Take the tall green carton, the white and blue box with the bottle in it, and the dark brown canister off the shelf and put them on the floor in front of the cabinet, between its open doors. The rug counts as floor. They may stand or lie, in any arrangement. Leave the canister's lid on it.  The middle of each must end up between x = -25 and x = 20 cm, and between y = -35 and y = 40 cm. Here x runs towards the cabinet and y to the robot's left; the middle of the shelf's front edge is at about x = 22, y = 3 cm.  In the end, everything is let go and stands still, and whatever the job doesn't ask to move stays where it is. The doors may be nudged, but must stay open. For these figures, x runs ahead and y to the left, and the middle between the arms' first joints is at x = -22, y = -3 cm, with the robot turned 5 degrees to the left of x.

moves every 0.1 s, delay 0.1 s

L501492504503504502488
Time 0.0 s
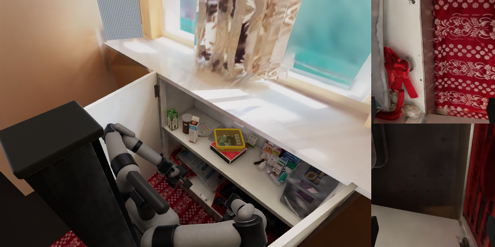C542 R563765359503600503571496570089e546648305 L499767419523595520430530435089e422668417

L502483508506508504487
L505472514509512504493
L506468515510514505500
L506467517511514505500
L506466518511514505500e497472479
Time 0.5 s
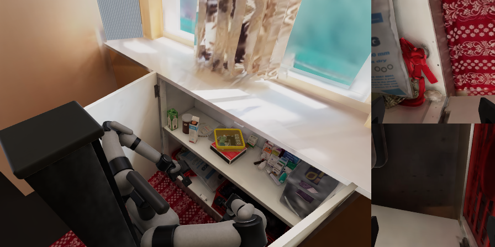C542 R563765359503600503571496570089e546648305 L500757424519594528418531452076e421661412

L504467517511515506500e496473478
L506464518512515506500
L506465518511515506500
L504467517511514506500
L502467517511514506500
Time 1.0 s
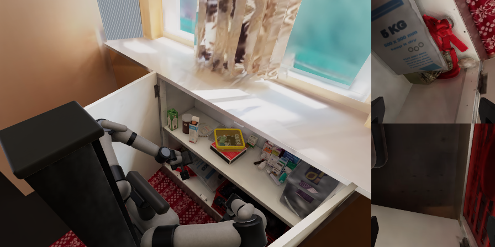C542 R563765359503600503571496570089e546648305 L502741431519590540406528481076e418650403

L502467517511514506500
L502467518511513506500
L502468517511513507500
L501468516511513507500
L502467515512514506500
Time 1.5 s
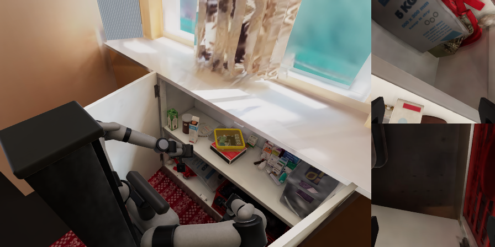C542 R563765359503600503571496570089e546648305 L504727438520584550402517510076e414646396

L502466515512514506500
L502467514511513506500
L502469513511512505500
L502472511510512505500
L501483507506507503500
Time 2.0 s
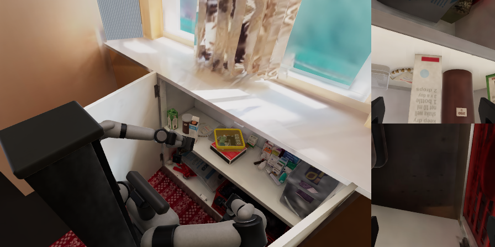C542 R563765359503600503571496570089e546648305 L505712444525576560406503535076e411644392

L500491504503502501500
L499498501
L498498501
L499498501
L499498501
L499498501
L498498501
L498499501
L499498501
L499498501
hold
L499499501
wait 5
L505499511495501502493
L511499521490502504493
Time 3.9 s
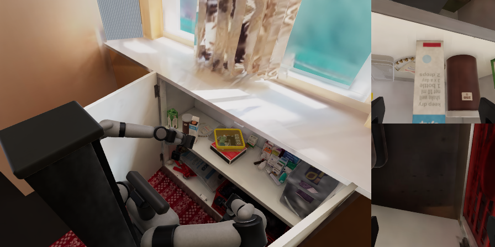C542 R563765359503600503571496570089e546648305 L506708447526575561408500539075e412644392

L516502528488501504500
L516509525488501505500
L512509516492501503500
L511507513496501501500
L511505513
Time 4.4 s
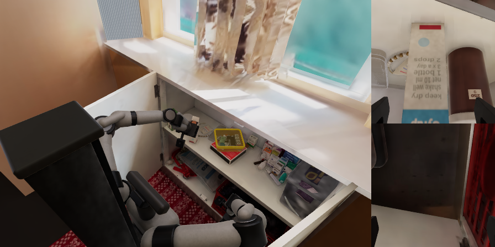C542 R563765359503600503571496570089e546648305 L511707460522584550408500540069e423643400

L510504517
L508505512
L505505505
L504504504
L505503506
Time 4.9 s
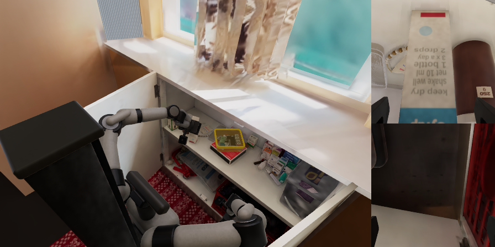C542 R563765359503600503571496570089e546648305 L515708466522584549408500540069e429644403

L505503507
L504504504
L504504504
L505503504
L504503505
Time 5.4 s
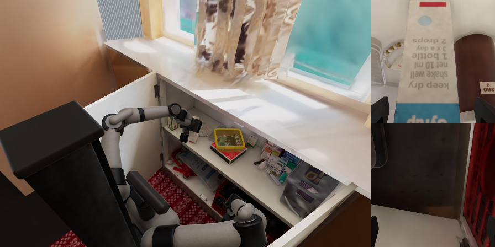C542 R563765359503600503571496570089e546648305 L516707469522584549408500540069e431644404

L503503502
L502503500
L502503499
L502503499
L501502499
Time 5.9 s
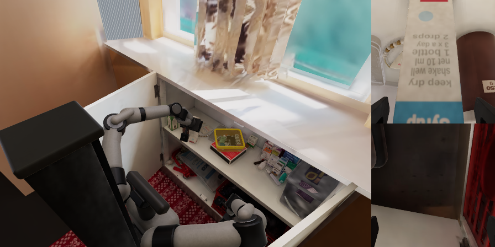C542 R563765359503600503571496570089e546648305 L517708470522585549409500541069e432645405

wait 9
L500500500500500500495
L500501500500500500495
L500501500500500500490
L500500500500500500490
L500500500500500500490
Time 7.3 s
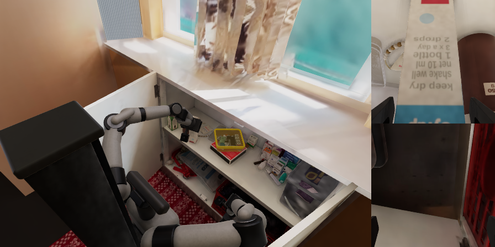C542 R563765359503600503571496570089e546648305 L517708470522585548409501541057e432645405

L500500500500500500490
L500500500500500500490
L500500500500500500490
L500500500500500500490
L500500500500500500490
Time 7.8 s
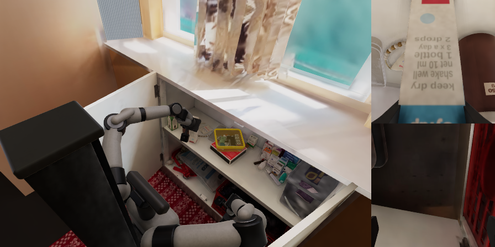C542 R563765359503600503571496570089e546648305 L517708470522585548409501541040e432645405

L500500500500500500490
L500500500500500500495
L500500500500500500495
L500500500500500500495
L500500500500500500505
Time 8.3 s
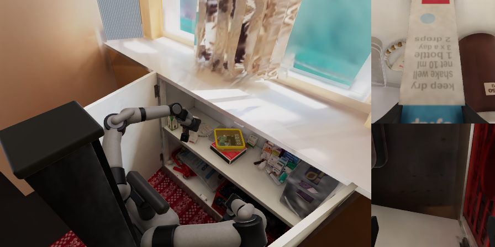C542 R563765359503600503571496570089e546648305 L517708470522585548409501541038e432645405

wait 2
L496490496
L492481491
L485481482
L478483478
L478489478
L477491481502498499500
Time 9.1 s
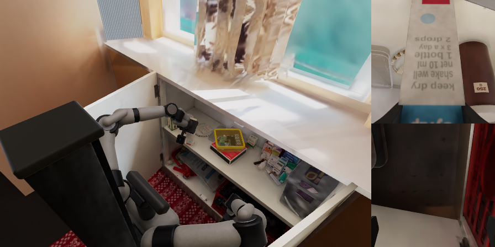C542 R563765359503600503571496570089e546648305 L511705461522586547410500543038e425643400

L477492478502498499500
L478490476502498498500
L479498479502498498500
L479507480
L481511481501499498500
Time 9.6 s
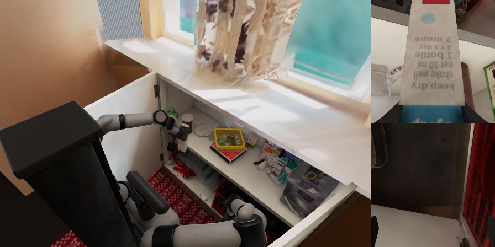C542 R563765359503600503571496570089e546648305 L501706448522585547410500543038e412644392

L487518491502500499500
L495523498502501498500
L499527498
L500532497500501499500
L501533501
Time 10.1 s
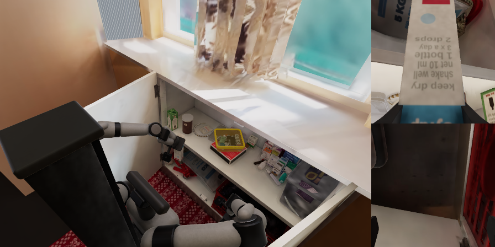C542 R563765359503600503571496570089e546648305 L496719443523585547411500545038e407647390

L501533502500501499500
L502534500500502499500
L503533500501502499500
L503533500501502500500
L503533500500502500500e508511519
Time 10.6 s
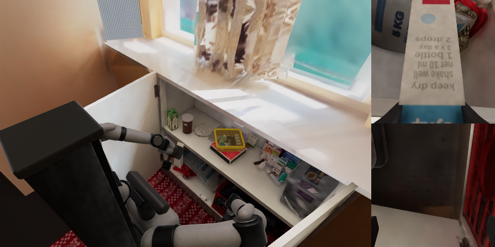C542 R563765359503600503571496570089e546648305 L495739444524585547412500547038e411649397

L503534500500502499500e507514520
L500535500
L499536500500501500500
L502535500
L503533503501502499500
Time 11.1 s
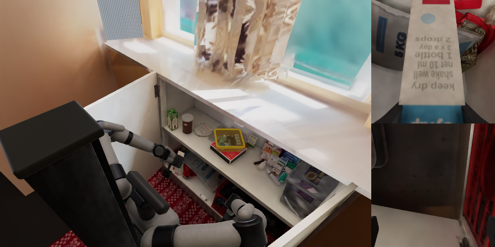C542 R563765359503600503571496570089e546648305 L496755442526585545414500550038e417655405

L502533502e510520519
L501535501500502499500e510523519
L499536501
L498536503501500500500
L502535500501502500500
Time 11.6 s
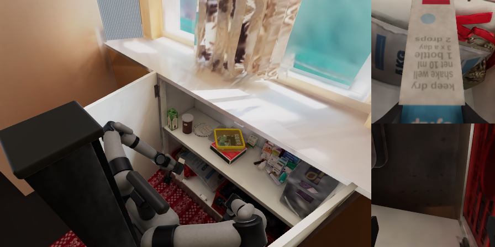C542 R563765359503600503571496570089e546648305 L496773443528585544415500553038e424664414

L504534499
L502534502e510527513
L502535502501501499500e509530512
L500535501
L499535501
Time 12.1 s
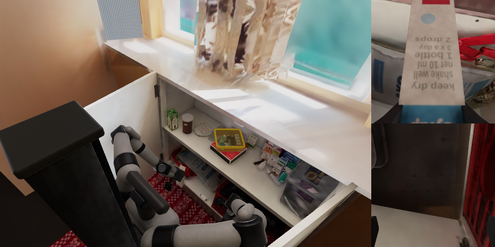C542 R563765359503600503571496570089e546648305 L497791443529585544417500556038e431676421

L503534500
L505532501500501498500
L504533501
L502534501
L503533501
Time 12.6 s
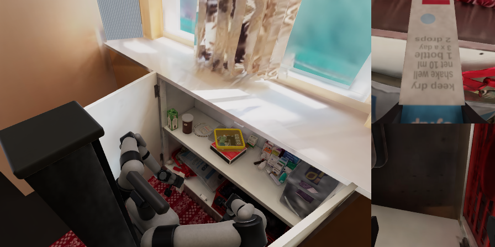C542 R563765359503600503571496570089e546648305 L497809443529585543417500556038e437691424

L503534500
L504534501
L503531501
L503518500
L503514501
